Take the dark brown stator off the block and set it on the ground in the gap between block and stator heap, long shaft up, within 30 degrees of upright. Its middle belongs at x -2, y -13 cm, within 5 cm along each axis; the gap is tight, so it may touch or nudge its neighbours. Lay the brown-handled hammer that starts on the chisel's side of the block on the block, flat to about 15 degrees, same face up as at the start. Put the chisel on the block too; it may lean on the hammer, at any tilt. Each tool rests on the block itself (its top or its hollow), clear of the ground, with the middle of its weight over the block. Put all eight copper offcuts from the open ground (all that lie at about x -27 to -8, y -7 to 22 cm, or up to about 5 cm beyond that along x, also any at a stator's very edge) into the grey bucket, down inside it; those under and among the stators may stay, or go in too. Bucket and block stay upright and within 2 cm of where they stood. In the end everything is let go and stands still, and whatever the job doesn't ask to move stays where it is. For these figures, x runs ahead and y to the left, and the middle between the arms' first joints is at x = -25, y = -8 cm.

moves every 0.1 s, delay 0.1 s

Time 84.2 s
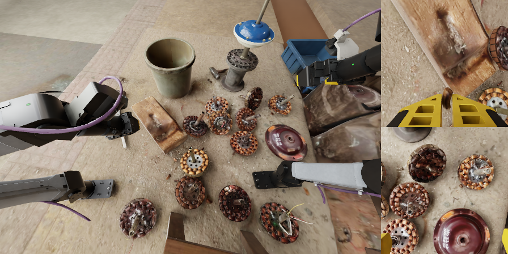C563 R606581332497588547600499508093 L452607305527586542593466510004

L503444548525508494497
L507442552526509494497
L511440558526507494497
L516444557525508494497
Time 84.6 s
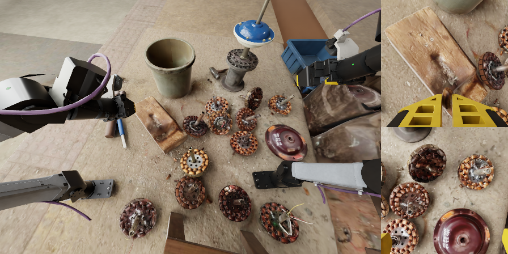C563 R606581332497588547600499508093 L450597319530578555594465498004

L519449551523508494497
L519452550522508494497
L521451550522507493497
L522450550522507493497
